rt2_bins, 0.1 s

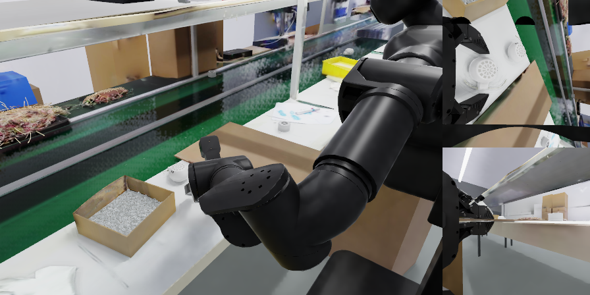R 244 -221 5, 74 68 0, -1 0 -100, 5. L 433 215 18, 57 -41 -71, -59 -81 0, 100. Camera -88 802 610, 55 -67 -49, -78 -63 0

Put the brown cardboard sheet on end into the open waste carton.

0 133 122 139 128 123 134 255 123 131 139 128 128 128 18
